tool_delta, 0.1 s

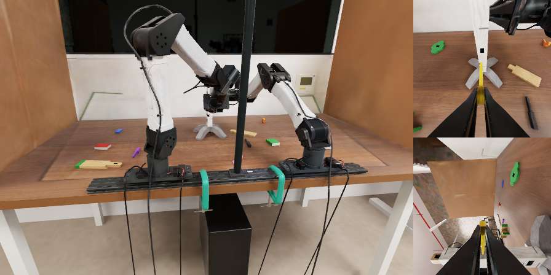R 10 204 1136, -98 0 -17, 0 100 -4, 9. L 27 227 928, -14 61 78, 99 4 15, 11. Camera 378, 0 36 93, 100 0 0

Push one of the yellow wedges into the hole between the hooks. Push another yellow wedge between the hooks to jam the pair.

R511519504499501503491 L510504491500505495489
